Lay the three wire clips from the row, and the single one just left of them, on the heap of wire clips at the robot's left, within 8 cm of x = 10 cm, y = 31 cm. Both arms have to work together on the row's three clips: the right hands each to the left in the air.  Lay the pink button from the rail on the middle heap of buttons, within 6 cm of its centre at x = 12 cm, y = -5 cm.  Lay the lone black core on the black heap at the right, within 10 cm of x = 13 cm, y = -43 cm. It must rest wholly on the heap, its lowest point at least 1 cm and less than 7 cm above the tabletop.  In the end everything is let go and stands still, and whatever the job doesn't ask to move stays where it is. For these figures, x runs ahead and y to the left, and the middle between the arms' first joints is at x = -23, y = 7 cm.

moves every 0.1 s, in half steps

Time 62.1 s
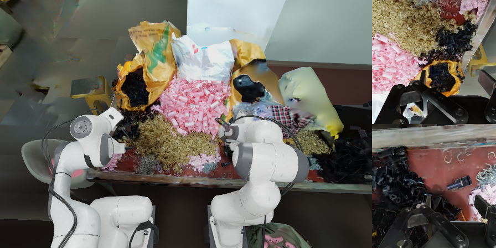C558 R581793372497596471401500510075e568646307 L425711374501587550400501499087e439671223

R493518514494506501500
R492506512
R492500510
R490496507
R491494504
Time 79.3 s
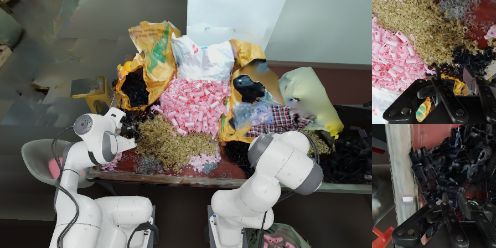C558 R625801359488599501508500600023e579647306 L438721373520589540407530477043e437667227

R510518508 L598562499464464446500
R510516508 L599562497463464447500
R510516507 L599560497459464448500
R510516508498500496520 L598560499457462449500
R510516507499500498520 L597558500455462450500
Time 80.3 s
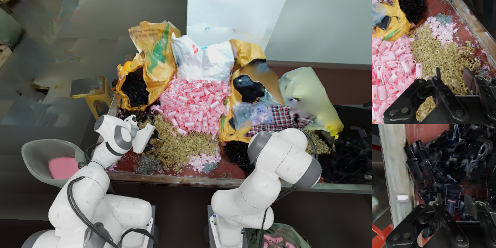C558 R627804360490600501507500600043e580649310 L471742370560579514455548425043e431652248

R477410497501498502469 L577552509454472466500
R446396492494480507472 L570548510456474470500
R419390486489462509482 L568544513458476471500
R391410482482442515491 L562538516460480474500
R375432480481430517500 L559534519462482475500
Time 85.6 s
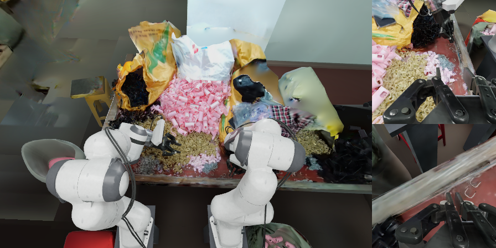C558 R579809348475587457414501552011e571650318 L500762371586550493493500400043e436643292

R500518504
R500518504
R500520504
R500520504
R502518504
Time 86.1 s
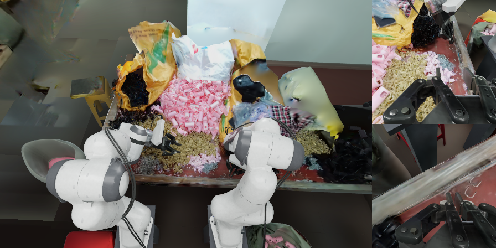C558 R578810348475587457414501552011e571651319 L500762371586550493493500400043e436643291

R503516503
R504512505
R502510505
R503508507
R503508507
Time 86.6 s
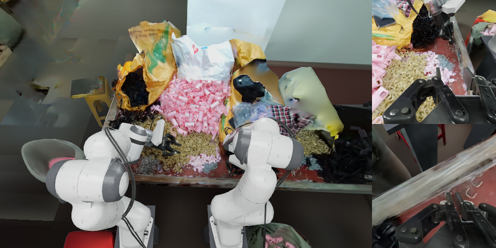C558 R578811348476587457414502552011e571651320 L500762371586550493493499400043e436643291

R502508505
R502506505
R503504503
R503502503
hold
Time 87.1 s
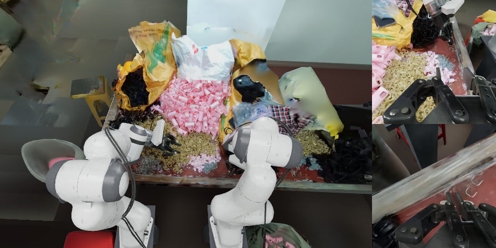C558 R578812348476587457414501551011e571652322 L500762371586550493493500400043e436643291

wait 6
R501502497
R501502497
R502504499
R501504497
R501504497
R501504497
R501504497
R501504497
R501504497
R501504497
R501504497
R501504497
R501504497
R501504497
R501504497
R501504497
R501504497498500501488 L514506498
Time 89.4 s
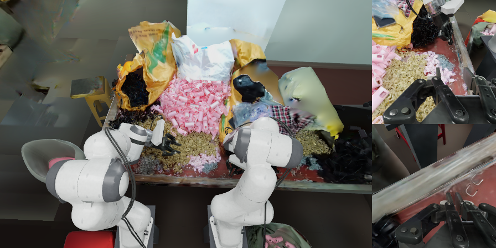C558 R579812349475587457414501551010e571652322 L500762371586550493493499400043e436643291

R501504497498500501488 L530512493
R501504497498500501491 L552522489
L572530485
L593542482
L605554481
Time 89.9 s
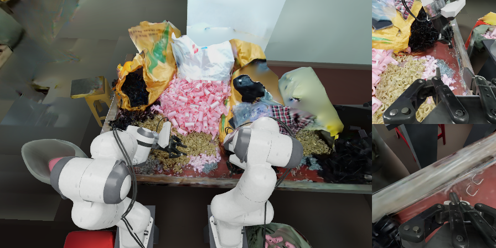C558 R579812349475587457414500551000e571652322 L510763368587549494494499400043e439644293

L616564480
L622570482
R500498500 L624572488
R500492500 L625572494
R498472510500496504499 L618570499
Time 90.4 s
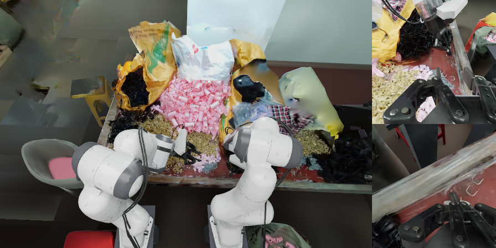C558 R579812349475587457414500551000e571652322 L531772362587549494494498400043e448645301

R493452519501494506499 L613570502
R481436526504480523499 L605570505
R470422531507468539499 L599568506
R459420532511460548499 L591564507
R457422531512458551499 L587562507
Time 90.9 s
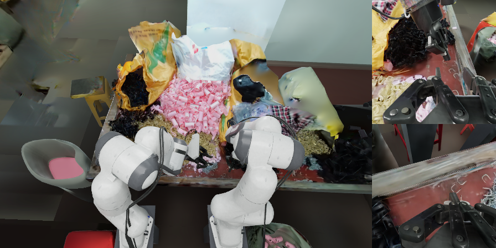C558 R575804354467583456408483536000e571651320 L548781360587549493493498400043e459650310

R457430526513460549499 L578558508
R460436523514464546499 L572554509
R467442515513470538499 L561550509
R474448510510476533499 L555546510
R480454505507482525499 L548542509
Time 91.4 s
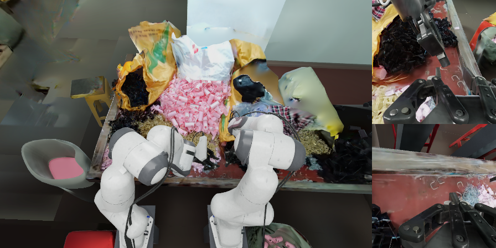C558 R569797359456578455410458515000e572651319 L557786360587550493493497400043e466654315

R486458502505486520499 L543540507
R490466498503492512499 L536534508505502502500
R494474496501496508499 L531532506505502502500
R495478494 L523526507
R494478492 L519524507
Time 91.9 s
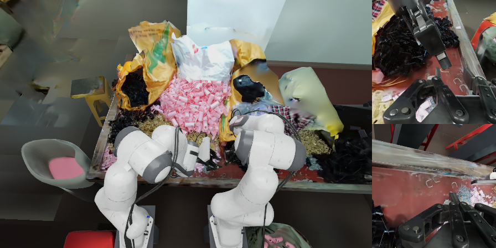C558 R568794360453576454413451509000e572651319 L562789360586550492493498400043e469656317

R495478494 L516522506
R495478494 L514520507
R498480495 L513518505
R498484496 L513518505
R500490496 L512518503
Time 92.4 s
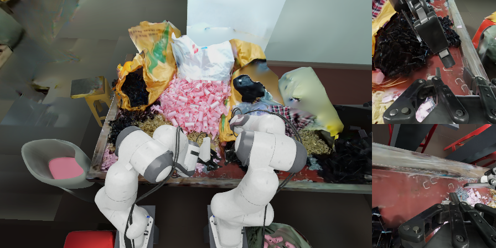C558 R567792360452575454414450509000e572650318 L563790360586550493492499400043e470657318

R500496496 L510514502
R501500493 L505508502
R501504493 L502502504
R501504493 L499498503
R503504497 L496496502
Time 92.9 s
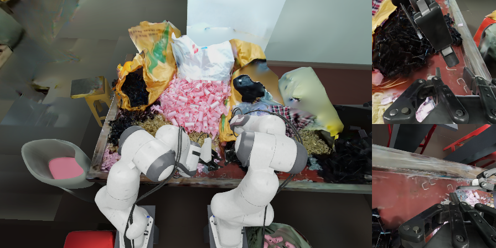C558 R567791359451574454414449509000e572650317 L564792360586551493492500400043e471659319

L496496500
R503502501 L496496500
R503502501 L496496500
R503502501 L496496500
R503502501 L496496500
R503502501 L497496499
R503502501 L497496499
R503502501 L497496499
L499496498
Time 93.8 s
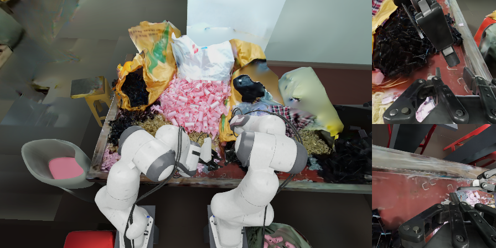C558 R567792359452574454414450509000e572650317 L564792361586551493492500400043e471658319

L498496496
L498496496
L498496496
L498496496
L498498496
L498498496
hold
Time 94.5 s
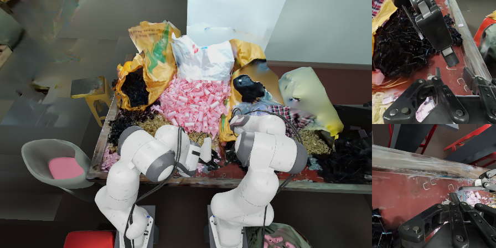C558 R567792359452575454414450509000e572650317 L564791361586551493492500400043e471658319

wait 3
L507502497
L513502494
L513502494
L512504497
L509504500
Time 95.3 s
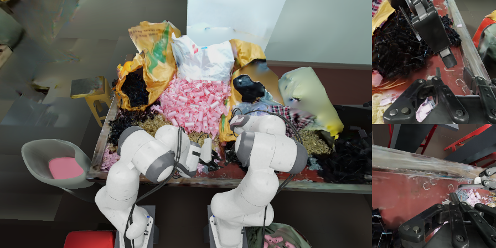C558 R567792359452575454414450509000e572650317 L564791360586550493492500400043e471658319

L507504501
L507504501
L507504501
L507504501
L507504501
L505504502
L504504505
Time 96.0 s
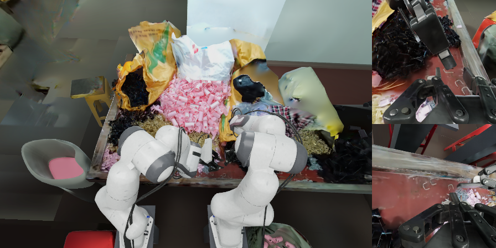C558 R567792359452575454414450509000e572650317 L565791359586550493492500400043e471658319

L502504505
L502506505
L502506504
L502506504
L501504502
hold
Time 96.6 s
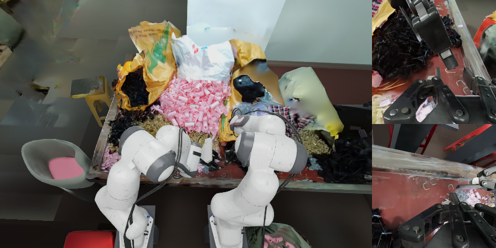C558 R567792359452575454414450509000e572650317 L565792360586550493492500400043e472658319

hold
hold
hold
L499500498500500500460
L499500498500500500460
L499500498500500500461
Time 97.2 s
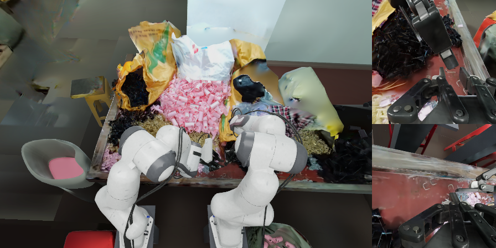C558 R567792359452575454414450509000e572650317 L565792360586550493492500400026e472659319

L500500500500500500470
L500500500500500500480
L499500498499500498483
L499500498499500498483
L499500498499500498483
R501500502500500500514
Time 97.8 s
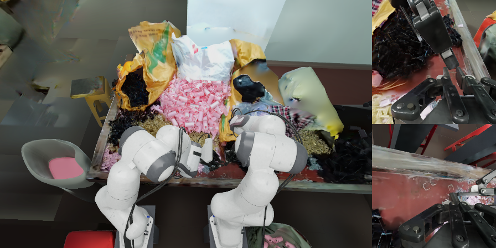C558 R567792359452575454414450509001e572650317 L565792360586551493492500400018e472659319

R501500502500500500505 L499498498
R501498502
R496496500498500501495
R498490501 L500496500
R502486499
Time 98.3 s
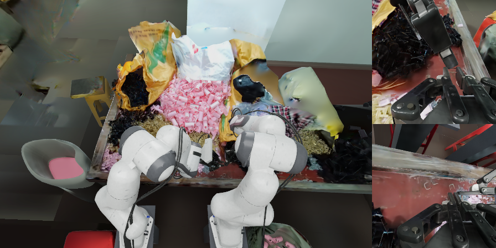C558 R568792359453575454413451509005e572650317 L565792360586550493493499400018e472659319

R506480499
R510474498
R516470497
R521468497
R526486495498498501506 L483496501
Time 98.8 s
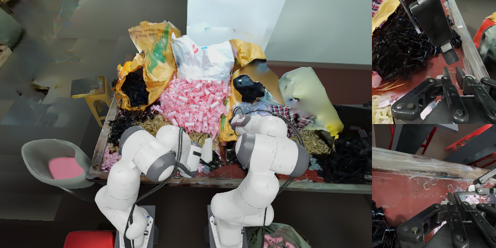C558 R569789359453576455413451508007e572649315 L565792360586550493493499400018e471659319

R530502493497498499506 L470492502
R521522493501490488500 L440486503502500504490
R512538492503484479500 L415476501502502505490
R502548495506476469500 L377468499502504510490
R490550493508472464500 L349460496503504512490
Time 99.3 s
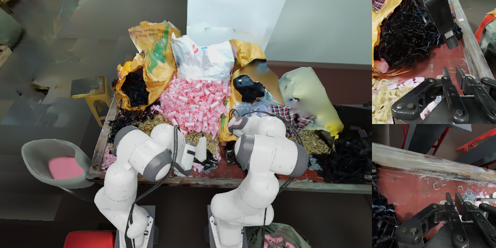C558 R572793358465581453408460500012e571649314 L554792362585553494493500400018e467656318

R486546493507470462500 L326460493500502515490
R486542493508470464500 L313460490499502518490
R490536493507474466500 L309464486497502519490
R493532494506476469500 L309468486497502519490
R498528495503478472500 L312472487499500518490
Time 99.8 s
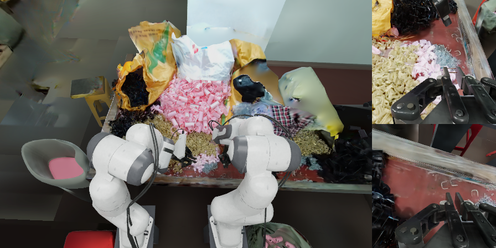C558 R569800358493587452403482482012e566649315 L519789364578562495492501400018e452648310

R498528496502480475500 L314478488499500518490
R499528498501482478500 L317482489499500518490
R499530498500484480500 L318486490497500517490
R500530500499486483500 L320492491497500519490
R502530499500488485500 L322498495499498518490
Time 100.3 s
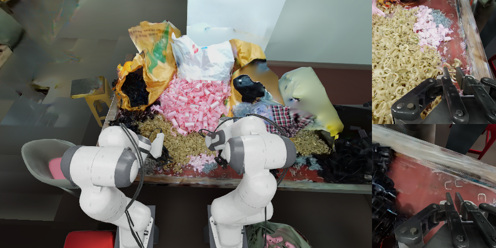C558 R568802357510588453404496471012e563649316 L483790365570571495492501400018e441645302

R502526499499490487500 L331504495499498518490
R504524498498492490500 L339508498498500516490
R504520498498496495500 L355512500498500516490
R504516500 L367516503500502515490
R503514503 L386522506499502513490
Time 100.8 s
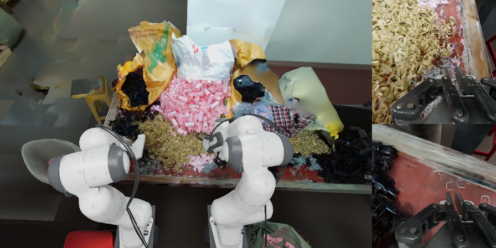C558 R568804357516587453405500468012e562650318 L455793364563577497494501400018e435645301

R503512503 L397530510499504513490
R503512503 L415538510499504512490
R503512503 L426544512499506512490
R503510503 L446544511499506512490
R502506504 L459540512498506510490
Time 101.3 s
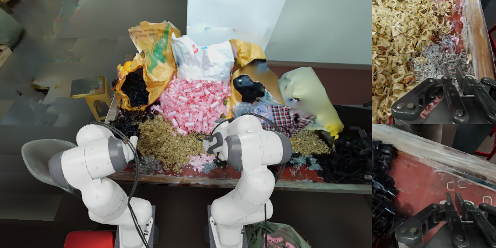C558 R568806357517587453405500467012e562651320 L443798363560580497494501400018e433647307

R502502504 L470530511498504510490
R502498504 L476520515500502509490
L481512515501502508490
L483508516502500505490
L485506516502500505490
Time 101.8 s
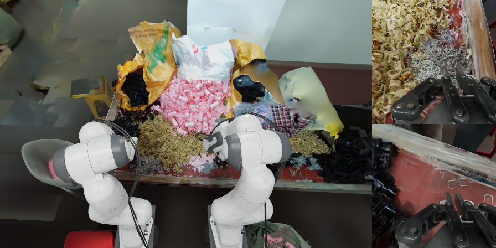C558 R568806358517587453405500468012e562651320 L442800363559580495492499400018e433648310

L485506516502500505490
L486504513
L491504509
L495502504
hold
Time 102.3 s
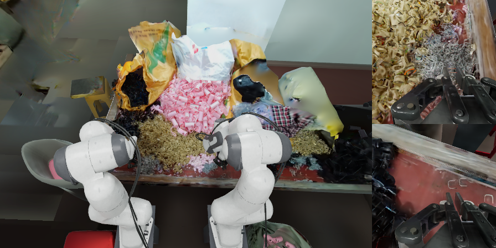C558 R568806358516587453405500468012e562651320 L440801365558582496493500400018e434648312

hold
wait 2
R506502484500496500500 L502510499
R513506470500492500500 L502522499
R516510458500488500500 L502528499
R516510453503488501500 L502530499
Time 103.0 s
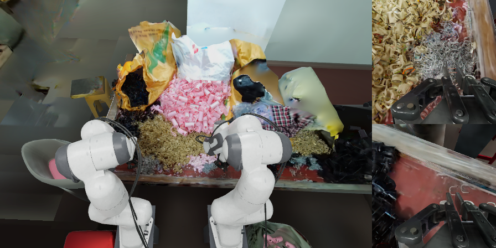C558 R570807354519586452407501464012e562651320 L439803365558582496492500400018e434649314

R511508466503490503500 L503522501
R508510474503494503500 L504516505
R508512483503496503500 L504510505
R507516490 L505506506
R505518496 L504504505
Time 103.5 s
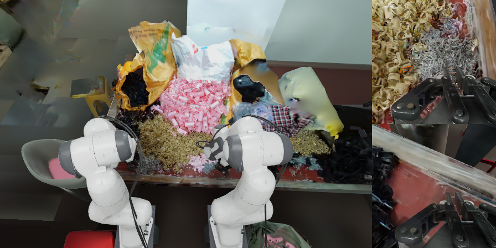C558 R571808350521586453408501461012e562650319 L439806365557582495492500400018e434650317

R504516498 L504502505500500500526
R504516498 L506502504500500500526
R504516500 L506502504500500500526
R503516501 L505502502500498500517
R503516501 L501496502500498500507
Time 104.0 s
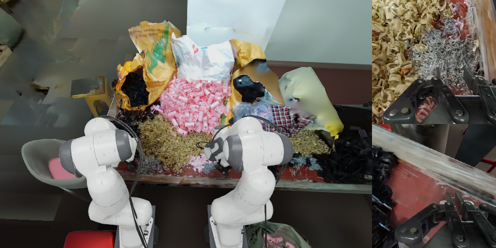C558 R572809349521586453408501461012e562650319 L440806365557582495492500400044e434650317

R503518501 L498488501
R503518501 L496484500
R503518501 L496484500
R503520501 L497484497
R503520501 L497486497
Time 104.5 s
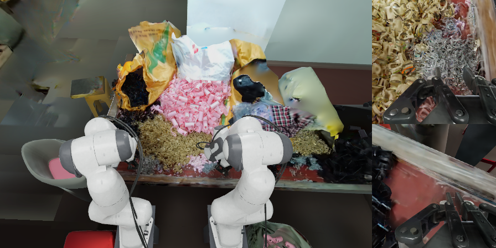C558 R571810349521586453408501460012e562651320 L440806366557582496492500400043e434650317

R504520500 L497486497
R505518502 L497486497
R503516503 L498486496
R503514503 L498486495
R503514503 L498488495
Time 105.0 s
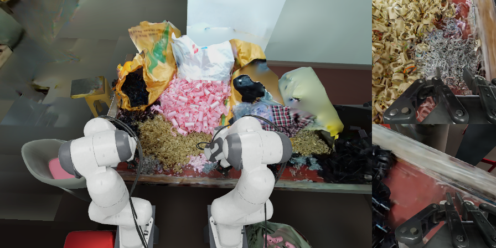C558 R571810349521586453408501460012e562651321 L439805366557582496493501400043e434650317

R503514503 L500490491
R503512501 L502494490
R502508499 L504498489
L503500492
R500500500 L500500500
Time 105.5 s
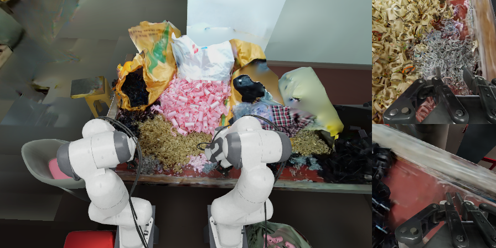C558 R572812349520586454408501461012e562652322 L439804365557582496493500400043e434649315

L500500500
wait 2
L516482502
R500502500 L531464501500500496500
R500502500500500500488 L566446501500500491500
R500502500500500500488 L597436500501500488500
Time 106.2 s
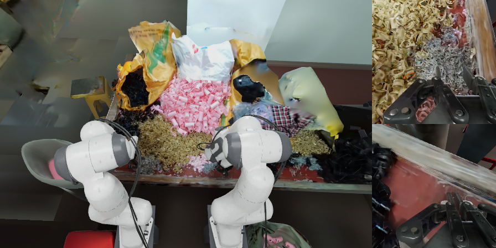C558 R572812349520586454408501461006e562652322 L444800365559580496493500400043e434648310

R500502500500500500491 L635434498500500485500
L659436496500500485500
L676444497501498482500
L685452495500498480500
R498496501 L686462495500498480500
